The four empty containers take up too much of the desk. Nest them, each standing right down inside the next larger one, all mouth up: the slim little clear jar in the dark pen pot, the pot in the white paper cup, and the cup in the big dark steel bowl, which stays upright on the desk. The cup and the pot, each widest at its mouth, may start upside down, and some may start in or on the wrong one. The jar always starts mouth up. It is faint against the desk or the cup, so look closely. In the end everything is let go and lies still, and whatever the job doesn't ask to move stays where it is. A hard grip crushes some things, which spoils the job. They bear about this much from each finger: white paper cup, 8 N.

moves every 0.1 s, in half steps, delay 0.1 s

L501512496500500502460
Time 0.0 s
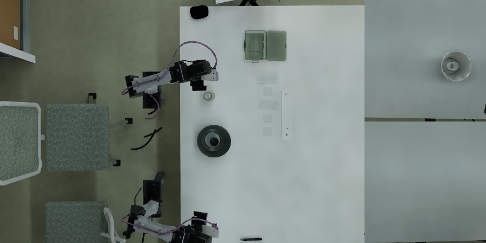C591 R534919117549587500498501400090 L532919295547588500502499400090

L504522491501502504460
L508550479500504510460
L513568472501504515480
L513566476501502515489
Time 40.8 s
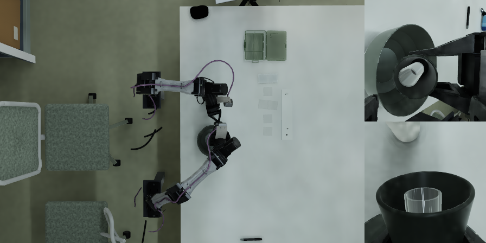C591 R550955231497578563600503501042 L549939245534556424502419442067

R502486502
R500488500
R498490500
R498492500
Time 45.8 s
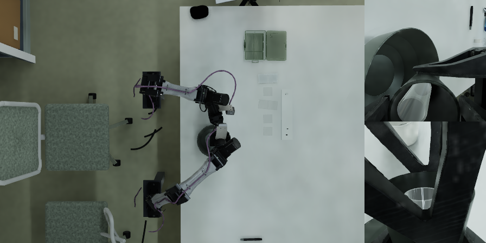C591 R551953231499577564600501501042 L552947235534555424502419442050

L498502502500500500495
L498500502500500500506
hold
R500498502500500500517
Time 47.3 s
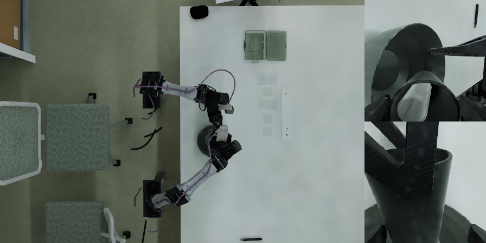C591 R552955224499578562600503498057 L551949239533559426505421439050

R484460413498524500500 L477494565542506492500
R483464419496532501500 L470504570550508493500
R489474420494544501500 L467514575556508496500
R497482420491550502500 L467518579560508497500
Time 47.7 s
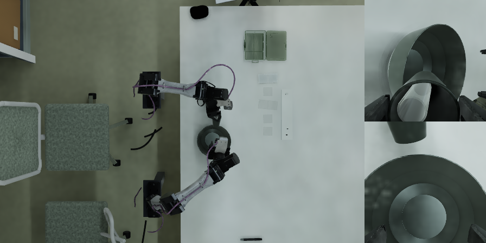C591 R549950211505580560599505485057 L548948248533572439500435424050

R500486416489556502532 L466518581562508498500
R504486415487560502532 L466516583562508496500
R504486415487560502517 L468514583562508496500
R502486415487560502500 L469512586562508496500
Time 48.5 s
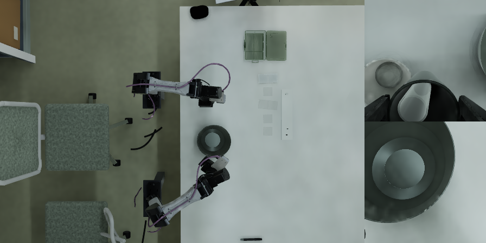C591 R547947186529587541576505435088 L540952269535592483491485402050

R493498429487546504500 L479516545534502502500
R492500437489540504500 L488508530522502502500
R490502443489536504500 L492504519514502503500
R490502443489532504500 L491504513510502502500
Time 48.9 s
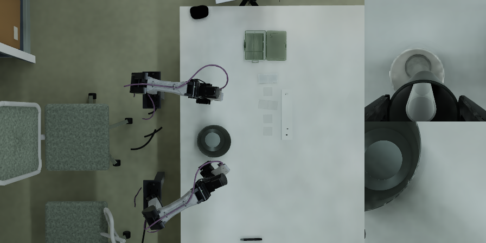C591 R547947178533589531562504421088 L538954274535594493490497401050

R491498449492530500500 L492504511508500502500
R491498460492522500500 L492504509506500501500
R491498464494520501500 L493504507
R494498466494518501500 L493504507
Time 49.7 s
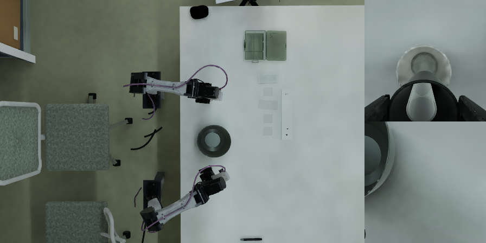C591 R546946171535591522548503412088 L538954275535594496490500401050

R494498477494510499500
R494498480494508497500
R493498482496506497500
R495498485496506497500
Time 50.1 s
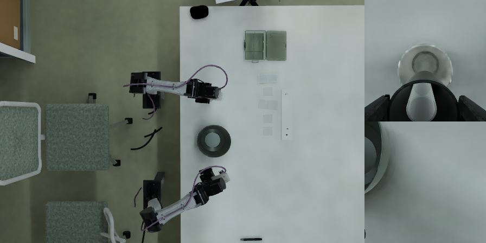C591 R546946170535591520545502411088 L537954276534594496490500401050

R495498485496504497500
R496498487
R498498491
R499500496
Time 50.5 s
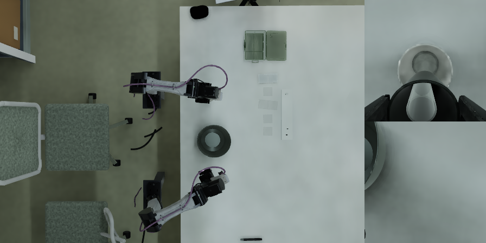C591 R545946168537591518544500410088 L537954276534594496490500401050

hold
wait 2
L502504498
L506508499
L515518499
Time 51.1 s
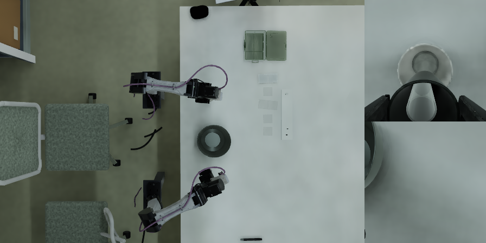C591 R545946168537591518544500410088 L537955276534594497490500401050

L523526498
L527542499
L527554499
L523556498
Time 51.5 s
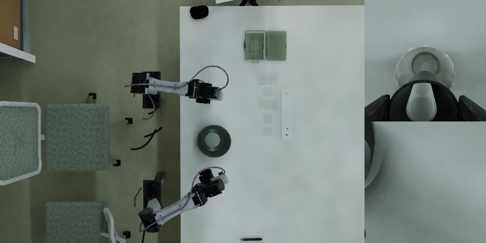C591 R545946168537591518544500410088 L538960276532595497490500401050

L521550498
L521540496
L521532496
L521520498
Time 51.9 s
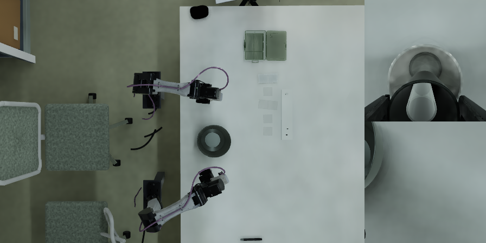C591 R545946168537591518544500410088 L538967276532595497489500401050

L519518497
L516518499
L513522498
L511524498
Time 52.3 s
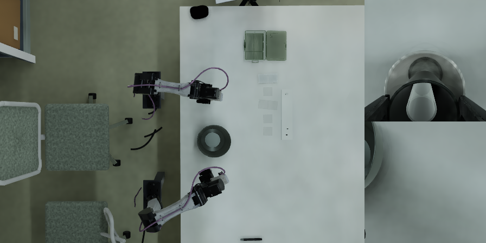C591 R545946168537591518544500410088 L539969275533594497489500401050

L511522498
L513518498
L512516500
L513512498
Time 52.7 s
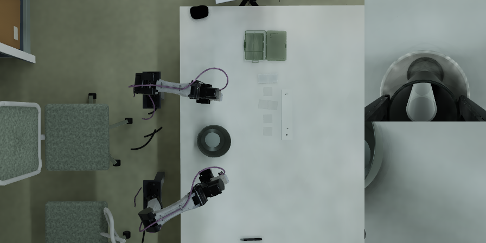C591 R545946168537591518544500410089 L539972275533594497489500401050

L509510498
L509508498
L508508500
L508508500
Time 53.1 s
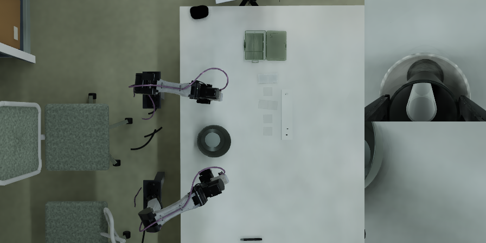C591 R545946168537591518544500410089 L540972275534594496489500401050

L508506500
L506506499
L504502499
hold
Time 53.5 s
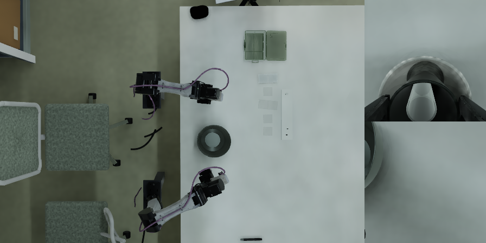C591 R545946168537591518544500410089 L540973275534594496489500401050

hold
hold
hold
L500500500500500502514
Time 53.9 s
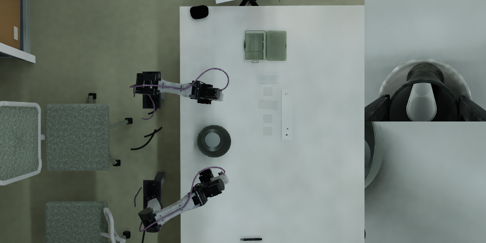C591 R545946168537591518544500410089 L541973275534594496489500401050

L500500500500500500510
L500500500500500500505
hold
hold
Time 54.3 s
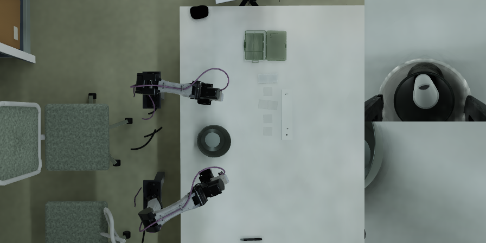C591 R545946168537591518544500410089 L541973275534594496489500401059

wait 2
L500496500
L500494500
L500490500
L500488500
L500488500
L500486500
L502486500500500500531
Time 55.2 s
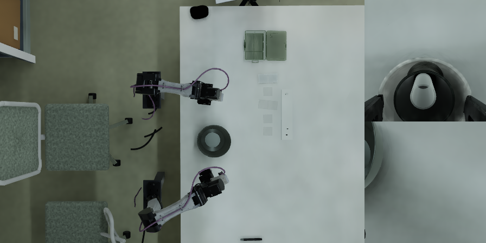C591 R545946168537591518544500410089 L540973275533594497489500401059

L502486500500500498531
L504486501500500498517
L502488498
L502488500
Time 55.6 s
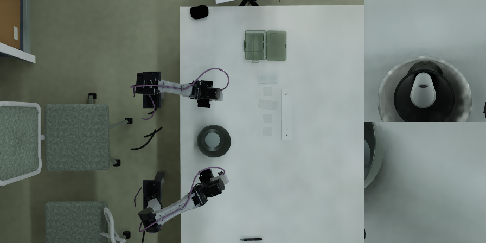C591 R545946168537591518544500410089 L540973275533594497489500401089

L502490500
L500494500
hold
L500504500
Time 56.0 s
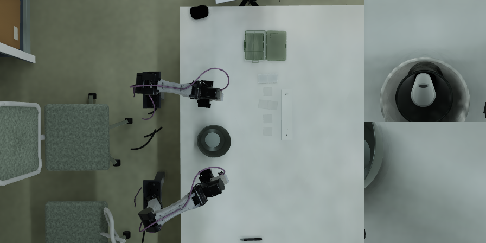C591 R545946168537591518544500410089 L540971275534594497489500401089

L500508500
L500516500
L500524500500500502500
L500528500
L498532502
L496538501
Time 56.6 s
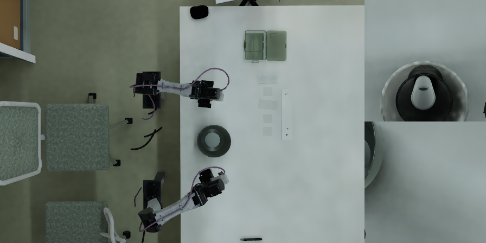C591 R545946168537591518544500410089 L541972275535594496489500401089

L494540501
L494540499
L496536499
L496530499
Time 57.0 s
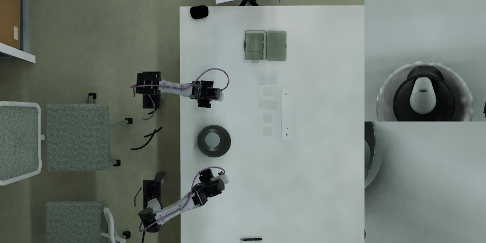C591 R545946168537591518544500410089 L541974275534594496489500401089

L496526501
L494526501
L492526500
L492526500501500506500
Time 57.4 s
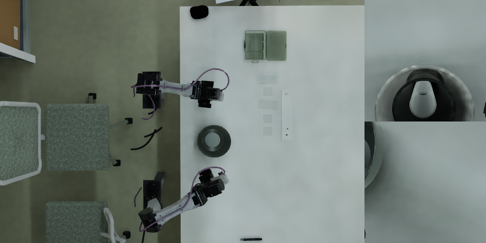C591 R545946168537591518544500410089 L541975275535594496489500401089

L494520501
L498510500
hold
hold
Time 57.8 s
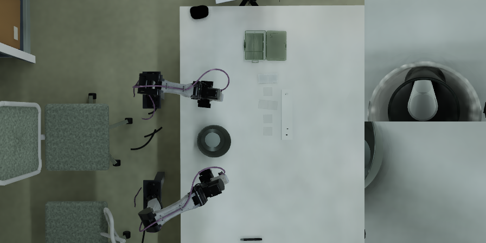C591 R545946168537591518544500410089 L541977275533594497489500401089

hold
hold
L498500500500498500483
L498500500500498500483
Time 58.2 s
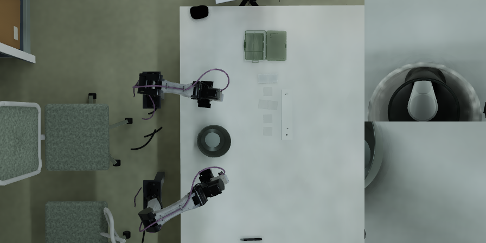C591 R545946168537591518544500410089 L541977275533594497489500401083

L498500502500498500490
L500500502
hold
hold
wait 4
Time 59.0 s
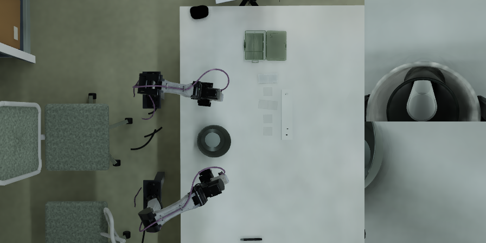C591 R545946168537591518544500410089 L541978275533594497490500401074

L500490500
L500480500
L499448494500504500500
L500418488500508500500
L509386463500516498500
L513370441501524496500
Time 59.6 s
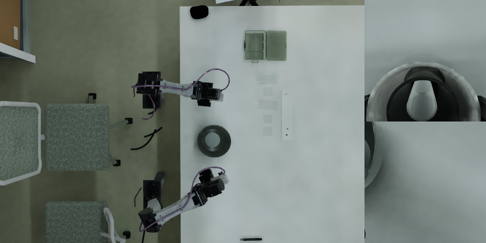C591 R545946168537591518544500410089 L541970274533594496488500401074

L506382414500532500500
L499398398501534504500
L494424403502532509500
L496448414504526511500
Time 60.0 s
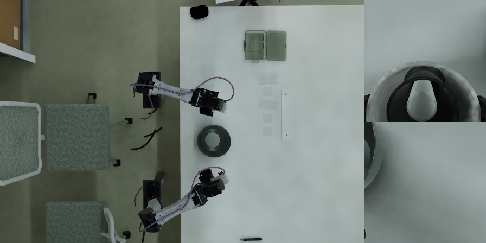C591 R545946168537591518544500410089 L545951257535593489470500405074

L495460428504520509500
L495470450505514507500
L502470447503514505500
L506472436502516502500
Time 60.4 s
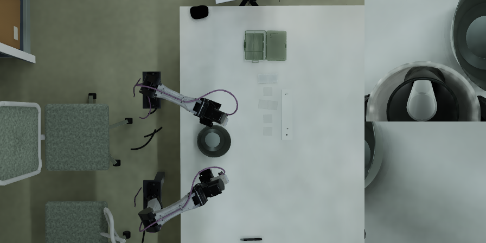C591 R545946168537591518544500410089 L545947246531594487460500408074

L511472421502520502500
L508478436502516500500
L508484438502514500500
L506490434502514500500
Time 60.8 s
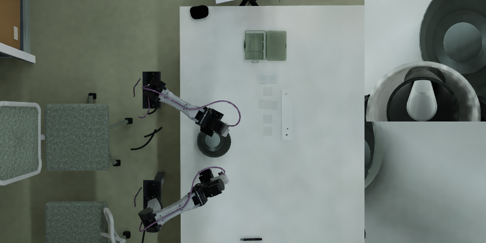C591 R545946168537591518544500410089 L546944235529594484451500413074

L513492423500518500500
L511494431500516500500
L509496443500514500500
L507496451500512500500
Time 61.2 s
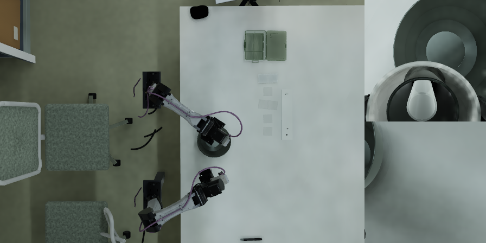C591 R545946168537591518544500410089 L547945224527595482444501417074

L509498453500512500500
L506500456500512500500
L505500464500510500500
L506496471500510500500
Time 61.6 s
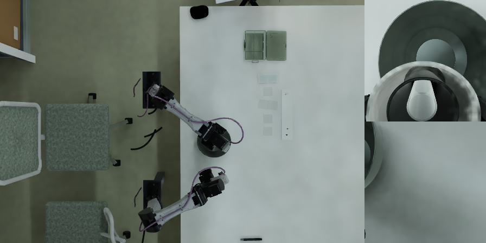C591 R545946168537591518544500410089 L548946218526595482441501419074

L506492479498508500500
L506494481498508500500
L502498480498508500500
L503500474500510500500
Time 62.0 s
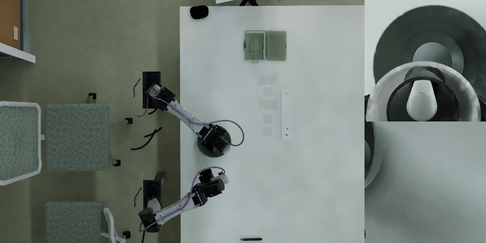C591 R545946168537591518544500410089 L549946216526595481440501420074

L506500471498510500500
L507498475498510498500
L505496483498508498500
L505492487498506498500
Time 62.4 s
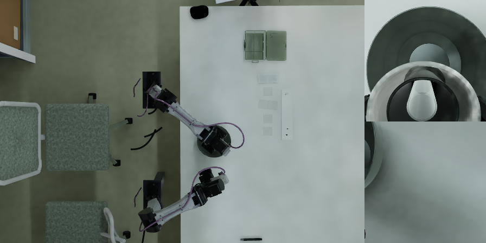C591 R545946168537591518544500410089 L548948214525595481439501421074

L505492487498506498500
L505492487496506497500
L505492487496506497500
L504492489
L506494491
L503496494
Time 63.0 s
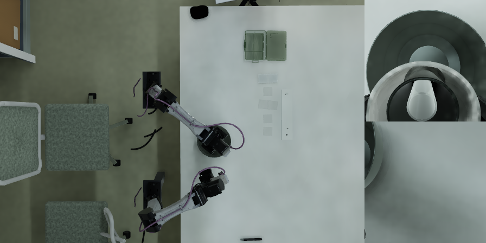C591 R545946168537591518544500410089 L549947213526595480437501422074

hold
hold
hold
L500508500
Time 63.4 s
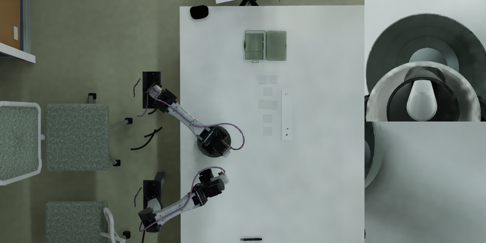C591 R545946168537591518544500410089 L549946213526594480436501423074

L500516500
L498540500
L496566501
L493584503
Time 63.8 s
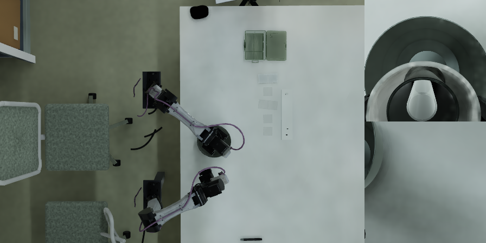C591 R545946168537591518544500410089 L549951212525595480436501423074

L496584499
L501558496
L505548493497498495500
L508542491495498495500
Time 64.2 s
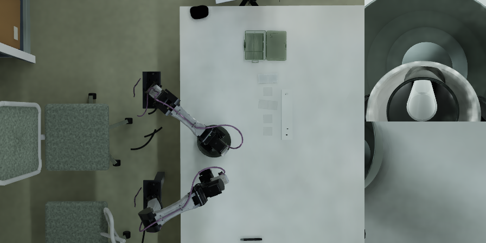C591 R545946168537591518544500410089 L548963213524595481436501423074

L503550496
L498548502
L498544502
L498536500
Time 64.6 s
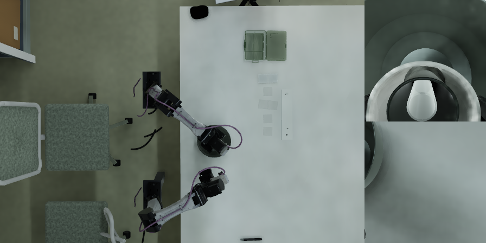C591 R545946168537591518544500410089 L549969212526594480436501423074

L496534501
L495532503
L493532505
L493526505
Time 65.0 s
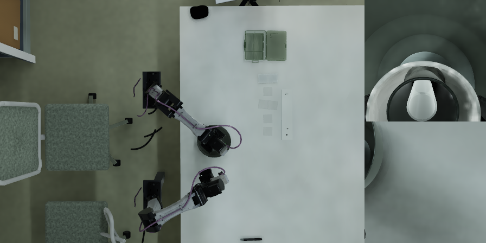C591 R545946168537591518544500410089 L549972211527594479436501423074

L493528505
L493528505
L493526507
L490522508
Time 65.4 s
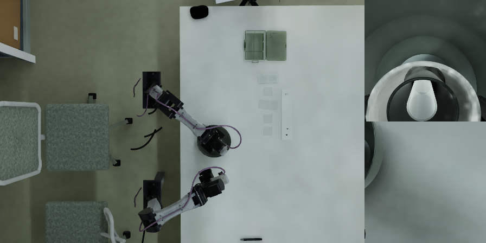C591 R545946168537591518544500410089 L549974211527594479436501423074

L490516508
L490514508
L490514508
L490516508
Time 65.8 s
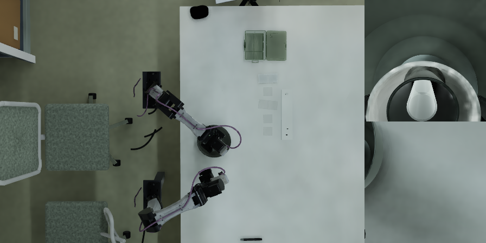C591 R545946168537591518544500410089 L549975211527594479436501423074

L490512508
L495506505
hold
hold
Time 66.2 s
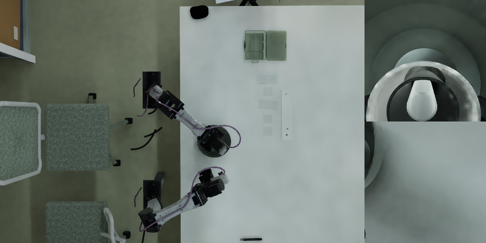C591 R545946168537591518544500410089 L548976212525595480436501423074

L500500500500500500512
L500500500500500500512
L500500500500500500508
hold
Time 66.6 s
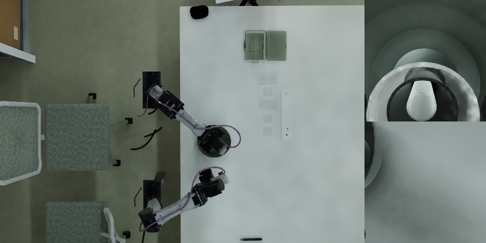C591 R545946168537591518544500410089 L548976212526595480437500423085

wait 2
L500498500
L500494500
L500474500
L500456500
L490422508
L483392515
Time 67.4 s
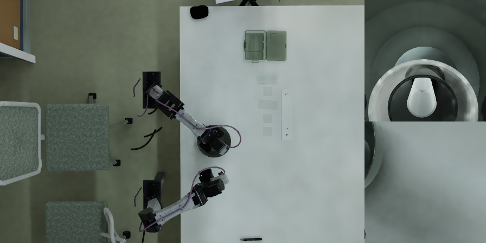C591 R545946168537591518544500410089 L548974212525595480437500423085

L466384528
L454384536
L456412536
L461442531
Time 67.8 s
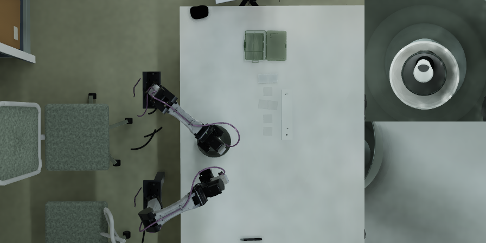C591 R545946168537591518544500410089 L544959216526594479437500423085

L474470521504500503505
L483484515504500503505
L488488510
L493486507
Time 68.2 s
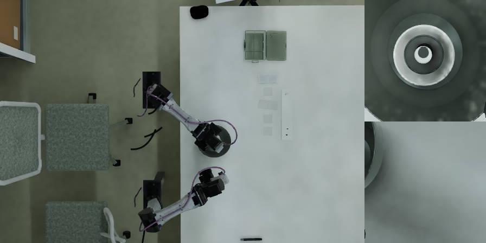C591 R545946168537591518544500410089 L541957217525595480436500423089

L495486507
L495484505
L495484503
L498486502
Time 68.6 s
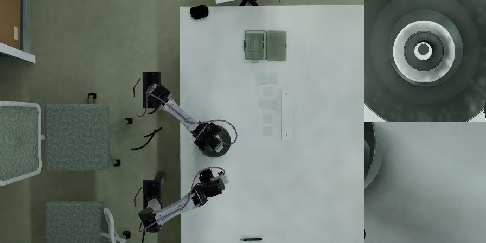C591 R545946168537591518544500410089 L541957218524595481436500423089

L500488500
L502492498
L502496498
hold
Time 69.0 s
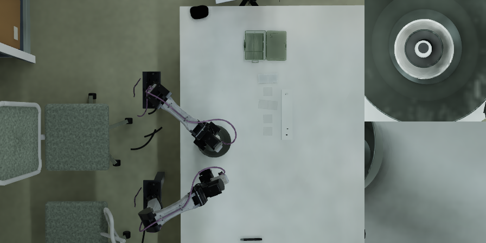C591 R545946168537591518544500410089 L540955218525595480436500423089

L502498498
L502498498
hold
hold
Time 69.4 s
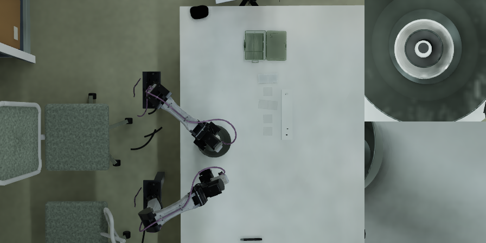C591 R545946168537591518544500410089 L540955218525595480436500423089

hold
hold
hold
hold
